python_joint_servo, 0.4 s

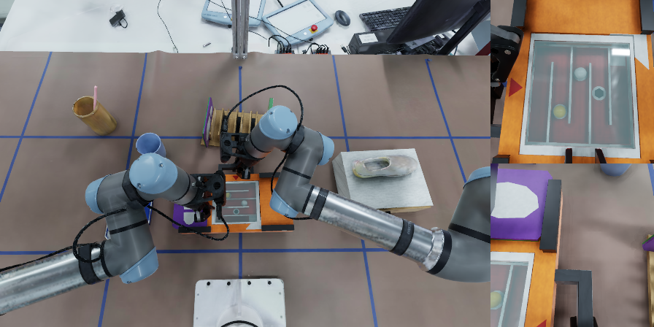R joints 32 -44 73 -58 118 -18, 466 8 48, -2 34 -94, 100 4 0, 15. L joints -25 -118 -101 -110 -111 10, 341 86 76, 0 -26 -97, -100 -4 1, 27. Camera 191 -3 820, 35 -2 -94, -2 -100 2
right.servo_j([0.552, -0.775, 1.267, -1.006, 2.065, -0.320])
right.gripper.move(0.015)
left.servo_j([-0.432, -2.067, -1.757, -1.922, -1.929, 0.172])
left.gripper.move(0.027)

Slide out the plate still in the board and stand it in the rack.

right.gripper.move(0.000)
left.servo_j([-0.446, -2.051, -1.807, -1.887, -1.939, 0.179])
